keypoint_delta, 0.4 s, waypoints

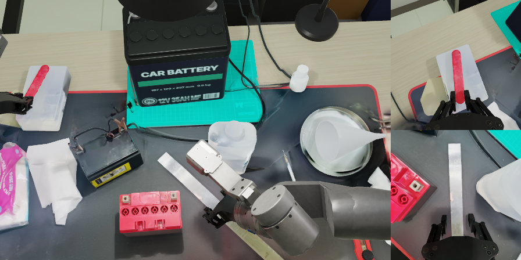R 43 784 172, -30 91 29, 68 -1 73, 41. L -350 744 377, 21 82 54, 95 -3 -31, 16. Camera 823, 0 92 38, 100 0 0

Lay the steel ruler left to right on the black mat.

R500500500497500497503500503 L499513500486501503514500494
